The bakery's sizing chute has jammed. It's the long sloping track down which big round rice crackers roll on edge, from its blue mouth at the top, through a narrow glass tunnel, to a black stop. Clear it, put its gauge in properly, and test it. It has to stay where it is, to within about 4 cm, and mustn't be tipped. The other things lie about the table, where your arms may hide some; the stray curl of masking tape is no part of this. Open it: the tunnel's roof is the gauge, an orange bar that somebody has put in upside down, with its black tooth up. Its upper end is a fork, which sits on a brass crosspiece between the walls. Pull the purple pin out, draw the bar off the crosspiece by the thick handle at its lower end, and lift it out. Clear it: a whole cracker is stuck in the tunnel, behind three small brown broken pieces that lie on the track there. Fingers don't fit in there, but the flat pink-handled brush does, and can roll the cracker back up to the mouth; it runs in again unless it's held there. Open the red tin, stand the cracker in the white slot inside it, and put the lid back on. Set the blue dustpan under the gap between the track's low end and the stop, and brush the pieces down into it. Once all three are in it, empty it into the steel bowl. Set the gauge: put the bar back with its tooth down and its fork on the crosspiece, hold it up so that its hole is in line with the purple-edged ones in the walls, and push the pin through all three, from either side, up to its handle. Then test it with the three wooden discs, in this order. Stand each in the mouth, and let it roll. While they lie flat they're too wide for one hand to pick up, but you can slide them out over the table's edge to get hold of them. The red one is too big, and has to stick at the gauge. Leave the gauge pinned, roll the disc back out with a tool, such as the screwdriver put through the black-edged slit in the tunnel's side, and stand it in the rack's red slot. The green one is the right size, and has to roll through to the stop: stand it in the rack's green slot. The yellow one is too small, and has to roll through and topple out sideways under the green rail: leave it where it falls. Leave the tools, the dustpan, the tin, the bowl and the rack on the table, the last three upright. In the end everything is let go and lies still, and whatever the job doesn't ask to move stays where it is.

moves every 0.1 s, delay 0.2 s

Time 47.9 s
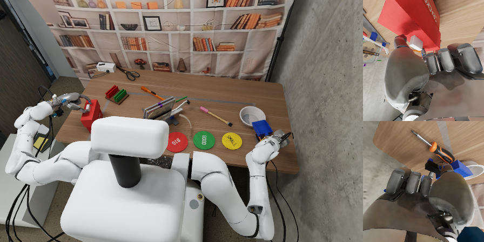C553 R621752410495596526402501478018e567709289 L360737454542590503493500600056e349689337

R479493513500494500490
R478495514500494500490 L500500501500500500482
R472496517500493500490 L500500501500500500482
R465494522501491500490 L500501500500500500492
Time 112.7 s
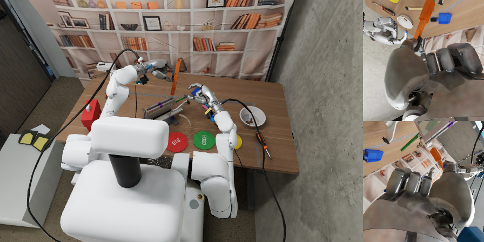C553 R507697446413539530467500406041e542727312 L490683456562578489524495597005e399713376

L507496491497499496498
L506496492498499496498
L506497492498500496498
L505498493498500497498
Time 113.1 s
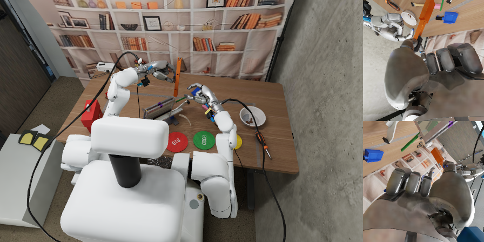C553 R507697446413539530467499406041e542727312 L492681453566574487522497597005e402715374

L505498494498500497498
L505498494499500497498
L504499496
L502501498
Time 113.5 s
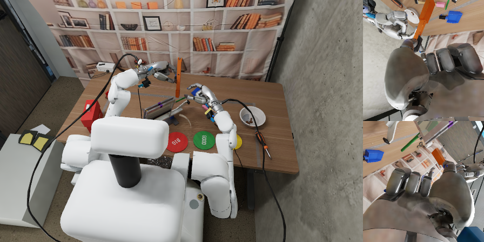C553 R507697446413539530467499406041e542727311 L493679451569571486522498597005e403717372

hold
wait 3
R492504502
R485507505
R480508506
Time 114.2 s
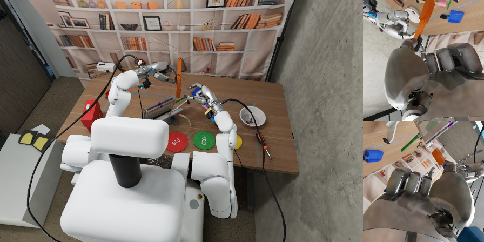C553 R507698446413539531466499406041e542727312 L493679450570570486522498598005e404717371

R482506505
R485503505
R490501503
R492500503
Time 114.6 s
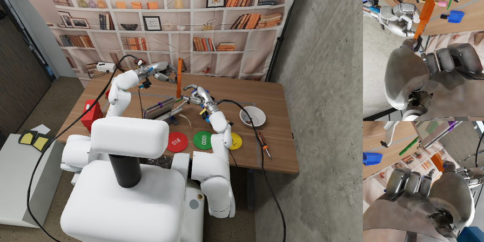C553 R500701448413539530467499406041e540727312 L494680450570570486522498597005e404717371

R492501503
R491501503
R492501503
R492501503
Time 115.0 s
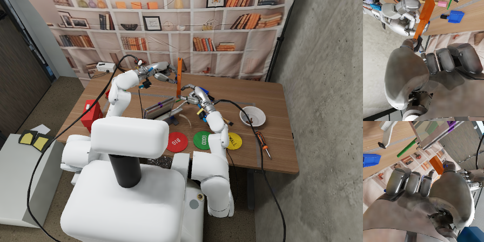C553 R498702449413539530467499406041e539727313 L494680450570570486522498597005e404717371

R493501503
R495499501
R497498501
R499498501500500500460
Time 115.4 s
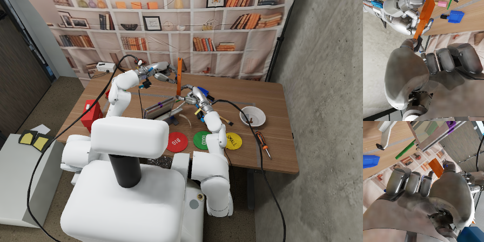C553 R495703449413539530467499406041e538728313 L494680450570570486522498597005e404717371

R499498501500500500460
R499498501501500500485
R499498501501500500485
R499498500501500500485
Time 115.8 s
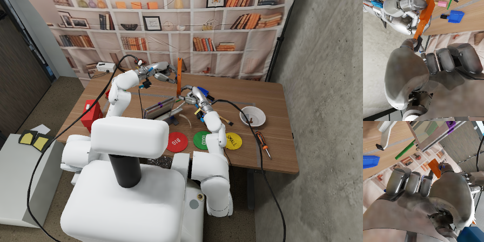C553 R495703450413539530467498406018e538728313 L494680450570570486522498597005e404717371

R499498500
R499498500
R499498500
R499498500
R499498500
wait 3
L500500500500500500531
L500500500500500500531
L500500500500500500521
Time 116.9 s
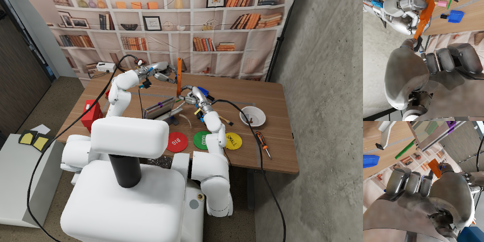C553 R495702450413539530467499406018e538728313 L494679450570570486522498597011e404717371

hold
hold
hold
hold
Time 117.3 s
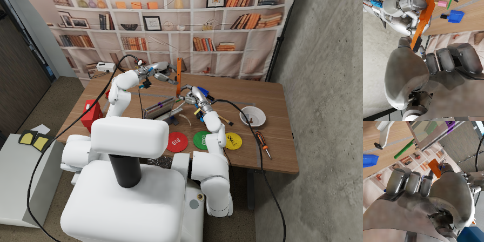C553 R495702450413539530467499406018e538728313 L494679450570570486522498597031e403717372

L491491502
L483482504
L477475507
L476474507
L485483505e488490511
L494492503e491494506
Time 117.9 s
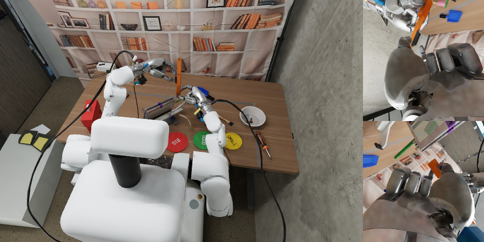C553 R495702450413539530467499406018e538728313 L487673451570570485523499597031e402715375

hold
hold
hold
hold
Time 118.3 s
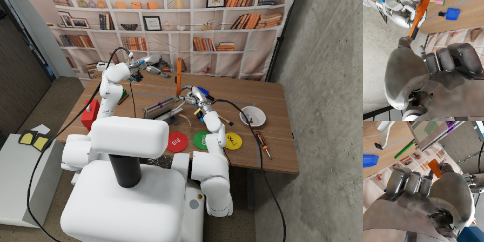C553 R495702450413539530467499406018e538728313 L485671452570570486522498597031e398713376

L494511502502503504500
L488524505505505508500
L481534510505505510500
L481537510505505510500
L481535510505504510500e474494494
R504500509501499495490 L482534509505505510505e474492495
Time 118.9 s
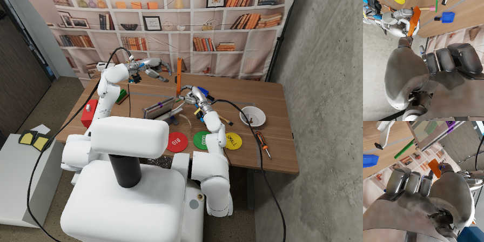C553 R495702450413539530467499406018e539728314 L481681454560579486531493595031e393712375

R507501518502498490490 L481536508506506511505
R509499522503498488490 L482536508505505510500
R509498523503498488490 L482536508505505510500
R509499524503498487490 L482536508505506511500
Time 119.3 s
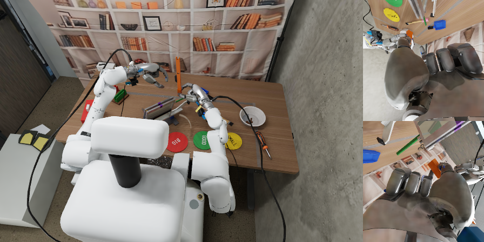C553 R498703455417548530469504405018e543726320 L474694457547587489540489591035e385710373

R509499525503497487490 L482535508505505511500
R508499524503497487490 L483534509506505510500
R509499524503498486490 L483534508506506510500
R508500522503497487490 L482535508505506510500
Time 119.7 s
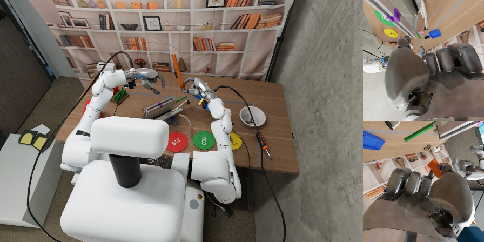C553 R502703465426561529473513405018e550723332 L468707459534594494550488586035e380707373

R508500521503497487490e521483525 L482533509506505510505
R509501521503498486490e520482524 L482534509506505511505
R508500520503498486490 L483533508506506510500
R506499518503497487490 L483533508506506510500
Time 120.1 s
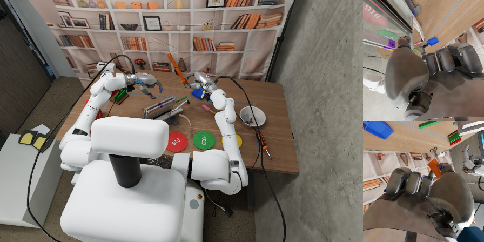C553 R506703473438573530479522405018e557717342 L462720462520598500558488580038e377705374

R508500517503497487490 L482533508506506510500
R508500516503497487490 L483532507505506510500
R508501514502497486490 L483532508506505510500
R507501513502497486490 L483532508506506510500
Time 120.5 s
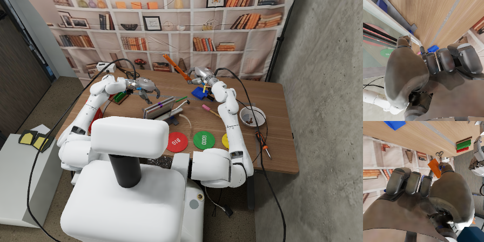C553 R509703480451581531487529405018e562711349 L455733464507600507567490574038e375702375

R507500513503498487490 L484532506505506510500e496492505
R507501512503497487490 L483532508506506510500
R507501511503497486490 L482532508507506511500
R508501511503498487490 L483531507506505510500
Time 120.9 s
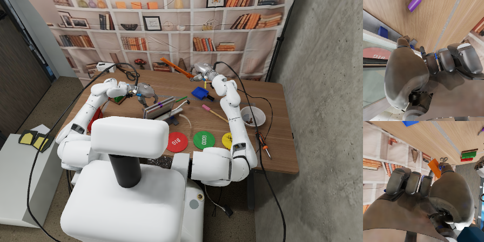C553 R512703485466588533497534406018e566705356 L450746467494598516574493567038e375700377

R508501511503497485490 L486530505505506509500
R510502513503496481490 L485531505505506509500
R511500513504496480490 L490519504503503506500
R511500512504496480490 L496506501
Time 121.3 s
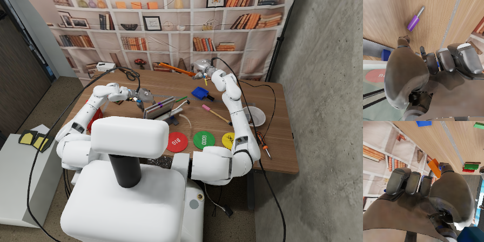C553 R516703490485592537508538408018e568699361 L443759470482595526580499560038e375699378

R510501510504496480490
R510501509504496480490
R509501507504496481490
R509501505503496481490
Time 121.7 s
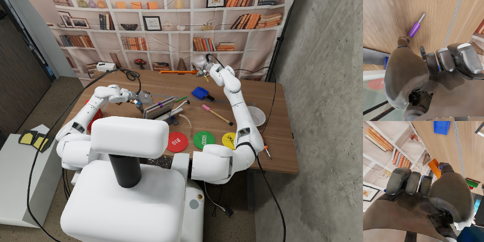C553 R521703495509590542524539411018e570692366 L442760470481595526580500559038e375699378

R509501502504496480490
R509501500504497480490
R507502496504496480490
R506501494504495480490e510488498
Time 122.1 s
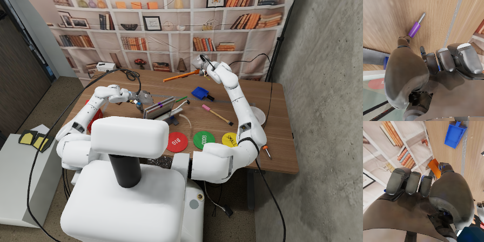C553 R526703497532582548538536414018e572687368 L442760470481595526580500559038e375699378

R506502493503496482490e510489497
R504501493503497485490
R501502493502497487490
R503502493502497488490
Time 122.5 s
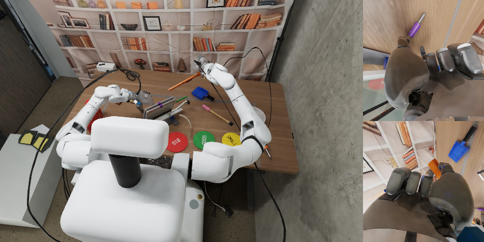C553 R529703495548569554550529418018e575683367 L442760470481595526580500559038e375699378

R504501494502497488490
R505502494502498488490
R502501495502498491490
R500502496500499496490
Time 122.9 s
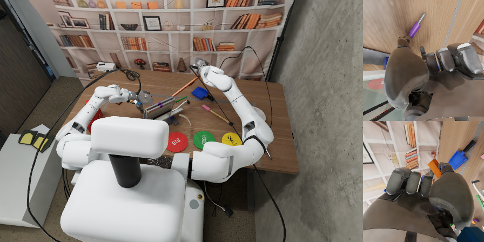C553 R531703493557558558556523421018e576682366 L442760470481595526580500559038e375699378

R500502498
hold
hold
hold
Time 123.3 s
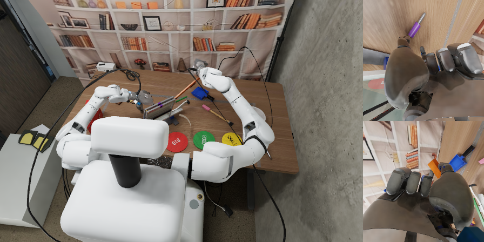C553 R531704492559556558558521421018e577682366 L442760470481595526580500559038e375699378

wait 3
L499509503
L497519505
L497526504
L498526503
L498525504
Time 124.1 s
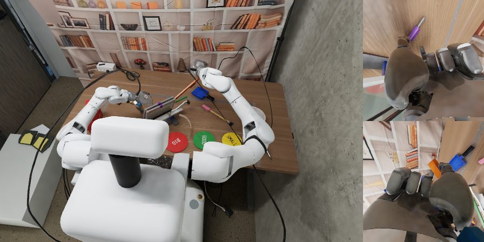C553 R531704492559556558558521421018e577682366 L441766472480594527580500560038e376699379

L498524505
L499515503
L501505500
L503500500500500500460
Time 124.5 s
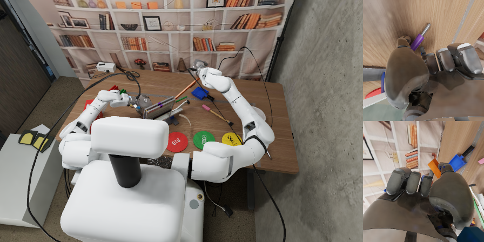C553 R531704492559556558558521421018e577682366 L439774474480594526580500560038e378700380

L503501499499500500460
L503501498499500499489
L502501498500501499490
L502501498500501499490
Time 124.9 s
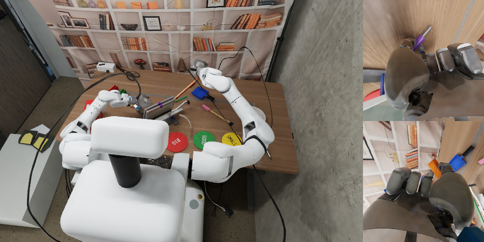C553 R531704492559556558558521421018e577682366 L439774475480594526580500560012e379699381

L500502498499500500490
L501491498
L502479499
L502471501
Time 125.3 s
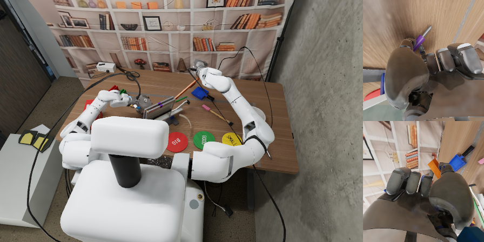C553 R531704492559556558558521421018e577682366 L439773474480595525580501560012e378699381

L500470501
L500482501
L500493501
hold
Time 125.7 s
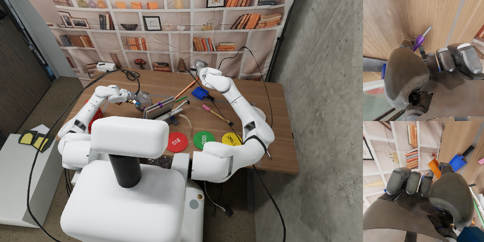C553 R531704492559556558558521421018e577682366 L440763474481595526580500560012e377698381

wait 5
L507488498499502501490
L513475497498505501490
L523457499498508501490
L527449500497508502490
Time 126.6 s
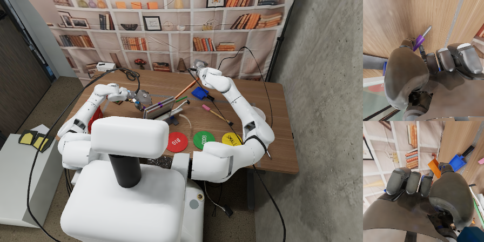C553 R531704492559556558558521421018e577682366 L441760473480595524582503557012e378696384

L530444499497508502490
L531443498497509502490
L531444495497509502490
L532444494498508502490e513468524
